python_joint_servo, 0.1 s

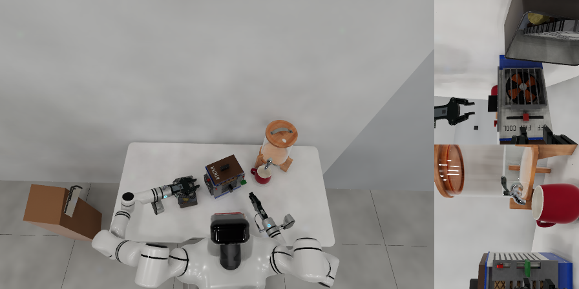R joints -9 106 -154 -58 47 -59 73, 334 -142 119, 91 40 -11, -10 -5 -99, 25. L joints -16 -86 114 62 -137 -58 -74, 383 138 188, 39 -84 -37, 91 42 0, 29. Camera -93 44 1396, 50 -1 -87, -3 -100 0
right.servo_j([-0.155, 1.850, -2.696, -1.018, 0.826, -1.023, 1.269])
right.gripper.move(0.025)
left.servo_j([-0.282, -1.493, 1.996, 1.077, -2.384, -1.016, -1.290])
left.gripper.move(0.029)

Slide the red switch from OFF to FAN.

right.gripper.move(0.026)
left.servo_j([-0.259, -1.462, 1.984, 1.087, -2.396, -1.044, -1.286])
left.gripper.move(0.030)
